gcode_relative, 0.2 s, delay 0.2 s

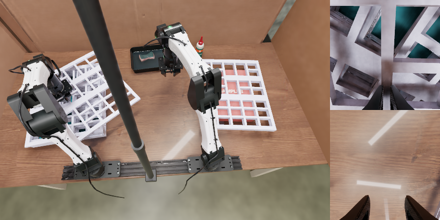R 391 -92 184, 6 -1 -100, 3 -100 1, 38. L 315 398 127, 5 4 -100, 61 -79 0, 8. Camera -162 -45 873, 47 -2 -88, -5 -100 -1

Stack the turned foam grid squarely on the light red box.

T1 G91 G1 X0.0 Y0.0 Z0.0 A0.0 B0.0 C0.0 S38.6
T2 G91 G1 X7.1 Y-28.7 Z3.6 A0.0 B-0.2 C-3.5 S0.0
